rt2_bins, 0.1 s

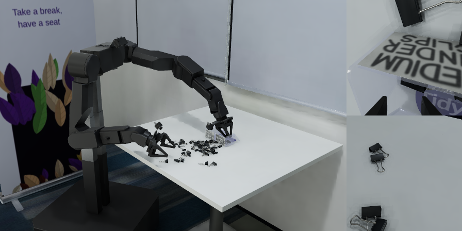R 447 -230 69, 94 0 -34, 0 -100 0, 99. L 653 92 44, 41 -7 -91, -75 54 -38, 28. Camera 987 -1670 802, -32 88 -34, 94 34 0

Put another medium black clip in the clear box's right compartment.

0 128 128 128 128 128 128 2 126 129 132 128 129 128 184
